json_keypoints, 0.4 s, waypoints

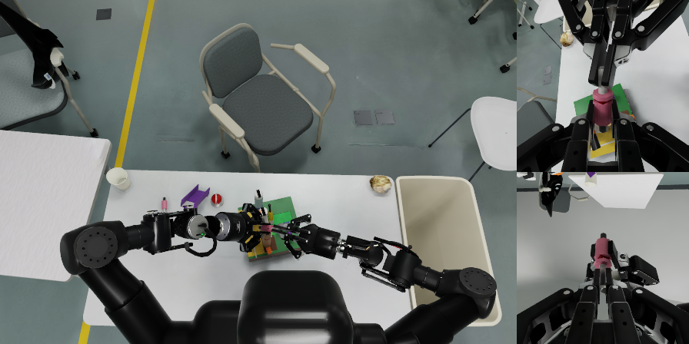R 295 -7 381, 26 95 -15, -96 26 -7, 9. L 303 27 356, 21 -67 -71, -96 2 -29, 20. Camera 28 29 1372, 41 3 -91, 6 -100 0
{"right": {"points": [262.8, -120.8, 399.0, 308.5, -10.3, 381.7, 280.6, -2.9, 379.8]}, "left": {"points": [278.3, 107.4, 441.4, 284.0, 27.1, 350.2, 322.0, 26.4, 361.9]}}

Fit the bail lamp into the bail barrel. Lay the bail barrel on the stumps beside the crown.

{"right": {"points": [260.5, -124.3, 402.0, 301.5, -12.6, 384.0, 282.2, -7.4, 382.8]}, "left": {"points": [276.2, 102.6, 445.6, 290.0, 19.5, 359.5, 309.1, 18.9, 365.5]}}
